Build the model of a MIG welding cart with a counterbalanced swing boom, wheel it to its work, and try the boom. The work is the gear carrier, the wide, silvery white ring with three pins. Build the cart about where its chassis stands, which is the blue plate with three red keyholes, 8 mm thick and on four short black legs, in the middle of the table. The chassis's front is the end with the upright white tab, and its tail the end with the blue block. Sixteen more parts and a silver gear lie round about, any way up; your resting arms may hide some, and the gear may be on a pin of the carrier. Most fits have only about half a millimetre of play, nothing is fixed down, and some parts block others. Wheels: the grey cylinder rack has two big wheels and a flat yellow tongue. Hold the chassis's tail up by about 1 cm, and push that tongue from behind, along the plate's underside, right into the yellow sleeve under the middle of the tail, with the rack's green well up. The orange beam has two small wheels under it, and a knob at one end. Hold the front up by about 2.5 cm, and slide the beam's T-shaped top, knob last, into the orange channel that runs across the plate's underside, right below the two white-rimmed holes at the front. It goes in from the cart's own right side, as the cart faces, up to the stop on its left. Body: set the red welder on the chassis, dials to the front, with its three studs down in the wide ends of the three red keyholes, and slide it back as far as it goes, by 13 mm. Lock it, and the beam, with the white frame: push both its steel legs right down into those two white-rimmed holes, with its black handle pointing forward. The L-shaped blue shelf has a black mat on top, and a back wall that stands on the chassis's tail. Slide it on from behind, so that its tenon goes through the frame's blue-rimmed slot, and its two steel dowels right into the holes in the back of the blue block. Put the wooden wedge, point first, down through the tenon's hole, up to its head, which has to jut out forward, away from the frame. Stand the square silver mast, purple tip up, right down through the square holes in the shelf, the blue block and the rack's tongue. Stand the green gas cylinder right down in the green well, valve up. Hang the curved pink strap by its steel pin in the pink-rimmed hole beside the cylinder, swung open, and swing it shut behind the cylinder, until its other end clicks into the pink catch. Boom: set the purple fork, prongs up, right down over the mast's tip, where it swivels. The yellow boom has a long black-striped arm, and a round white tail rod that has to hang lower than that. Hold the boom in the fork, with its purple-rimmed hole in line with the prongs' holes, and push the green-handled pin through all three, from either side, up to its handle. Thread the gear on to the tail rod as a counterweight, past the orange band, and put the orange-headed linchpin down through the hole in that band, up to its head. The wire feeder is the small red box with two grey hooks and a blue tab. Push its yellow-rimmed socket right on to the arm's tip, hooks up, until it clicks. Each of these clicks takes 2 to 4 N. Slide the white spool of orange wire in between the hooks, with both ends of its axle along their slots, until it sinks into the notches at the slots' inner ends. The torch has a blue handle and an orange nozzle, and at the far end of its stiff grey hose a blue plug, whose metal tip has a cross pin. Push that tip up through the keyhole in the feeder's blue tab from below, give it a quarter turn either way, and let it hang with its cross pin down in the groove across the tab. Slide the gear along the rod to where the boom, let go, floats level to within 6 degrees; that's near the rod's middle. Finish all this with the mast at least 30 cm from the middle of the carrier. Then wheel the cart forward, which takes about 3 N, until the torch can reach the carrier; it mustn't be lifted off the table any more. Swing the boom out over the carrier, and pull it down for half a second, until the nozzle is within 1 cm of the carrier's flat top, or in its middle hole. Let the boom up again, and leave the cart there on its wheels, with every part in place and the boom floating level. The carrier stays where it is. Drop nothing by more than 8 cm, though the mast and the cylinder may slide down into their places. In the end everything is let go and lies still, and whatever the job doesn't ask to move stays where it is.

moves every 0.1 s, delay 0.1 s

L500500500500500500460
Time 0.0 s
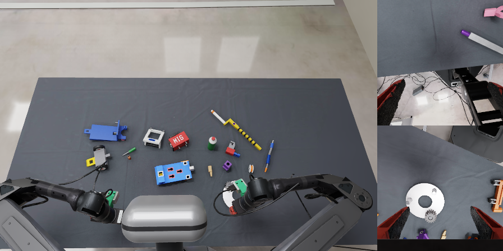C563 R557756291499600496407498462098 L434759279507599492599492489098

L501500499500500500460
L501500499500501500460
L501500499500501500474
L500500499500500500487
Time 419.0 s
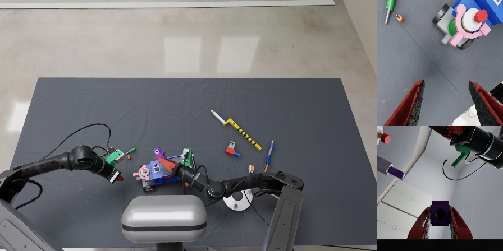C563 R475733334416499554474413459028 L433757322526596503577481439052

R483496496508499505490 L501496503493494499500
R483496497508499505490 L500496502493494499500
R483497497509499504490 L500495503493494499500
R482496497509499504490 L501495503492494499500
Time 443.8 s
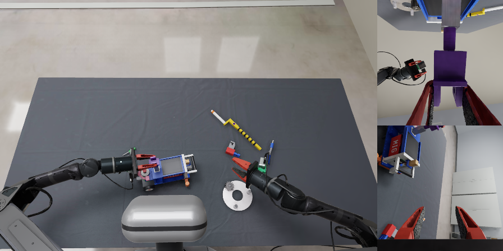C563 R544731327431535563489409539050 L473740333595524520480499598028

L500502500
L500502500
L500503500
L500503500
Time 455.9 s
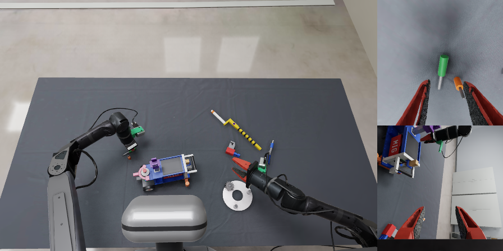C563 R544731327431535563489409539050 L435787365501600497560497420039

L497503500502503500500
L497503501502503500500
L496503501502502501500
L497503500
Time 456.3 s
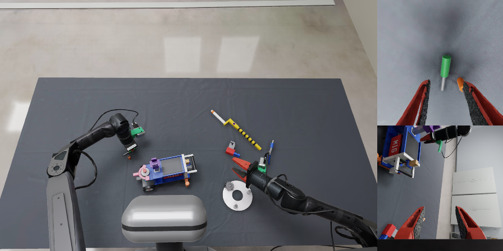C563 R544731327431535563489409539050 L434788366500600500557500418039

L499502499
L498501500
hold
hold
hold
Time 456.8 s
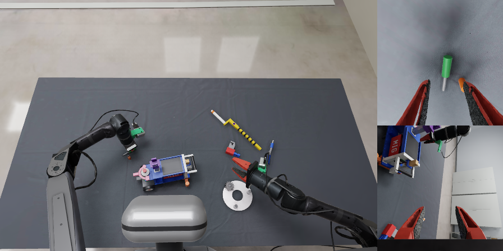C563 R544731327431535563489409539050 L434788366500600500556500417039

hold
hold
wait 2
L501506499500503500500
L501512499500505499500
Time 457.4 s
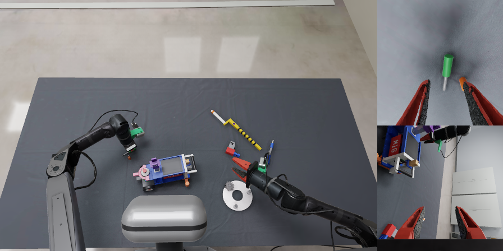C563 R544731327431535563489409539050 L434789366500600500556500417039

L502516498500506499500
L502514498500504499500
L501513499
L500514499
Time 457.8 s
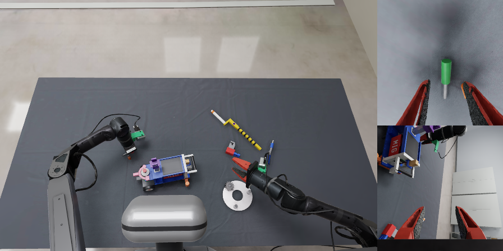C563 R544731327431535563489409539050 L434794366501600501550500413039

L501516500
L503514499
L504510499
L504507500
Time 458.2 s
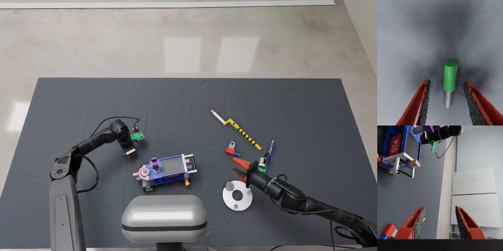C563 R544731327431535563489409539050 L433799366501600501550500414039

L503504500
L503502500
L503500500500500500460
L504500501500500500460
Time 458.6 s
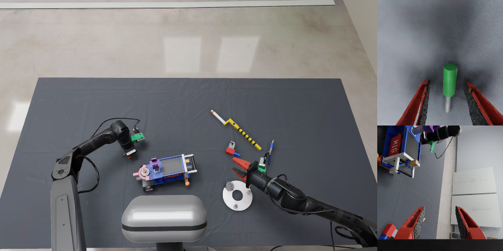C563 R544731327431535563489409539050 L433800365501600501550500414039

L503499501500500500475
L503500500500500500488
L503500500500500500488
L502500500500501500488
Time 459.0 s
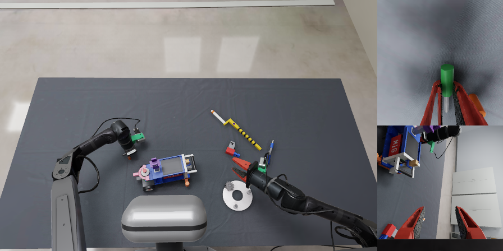C563 R544731327431535563489409539050 L433800366501600501550500413012

L501495500
L499491500
L498481500
L498472500
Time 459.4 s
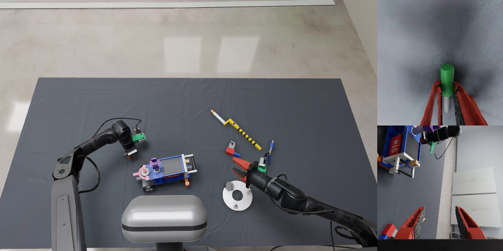C563 R544731327431535563489409539050 L435799365502600500549500413012

L495464503
L493462504
L494475504
L495488503
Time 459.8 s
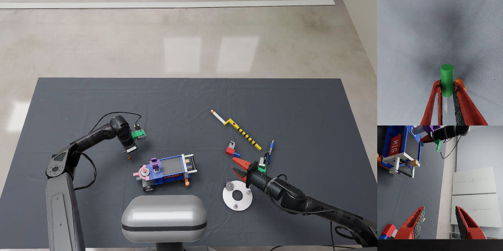C563 R544731327431535563489409539050 L436789365502600500549499413012

L496496501
L496499499
L496499499
L496499499
L497499499
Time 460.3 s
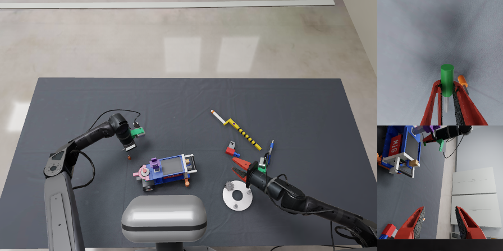C563 R544731327431535563489409539050 L435786366502600502549501413012

hold
hold
hold
hold
R500500500499500500489
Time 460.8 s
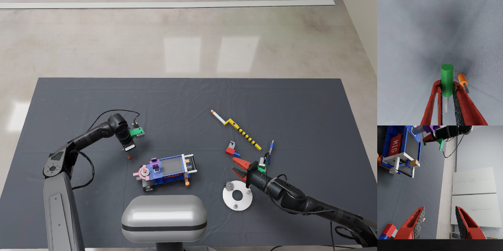C563 R544731327431535563489409539050 L434786366501600501549500413012

R500500500499500500489
R500499501500500500493
hold
hold
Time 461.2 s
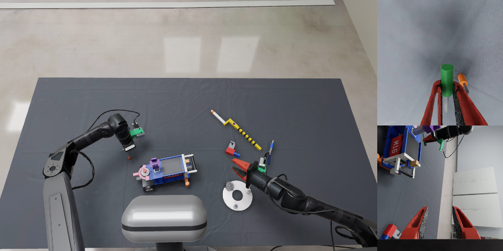C563 R545731327431536563489409540040 L434786366501600501549500413012

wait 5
R501502502499501500500
R505506509498503500500
R510511520496505499500
R514517530494507499500
R517522538492509499500
R521527545490511499500
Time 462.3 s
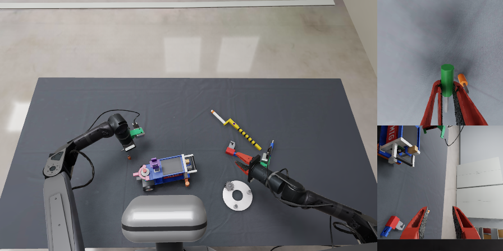C563 R549734335436539566491411545040 L434786366501600501549500413012

R524531550489513499500
R526534553487514499500
R526537554486515499500
R526539555485516499500
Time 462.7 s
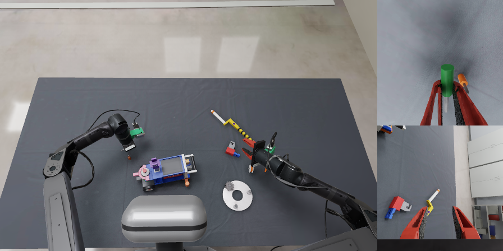C563 R562748357452553570502421561040 L434786366501600501549500413012

R524541553484517499500
R522541550483518500500
R519540545483518501500
R515539541483517502500
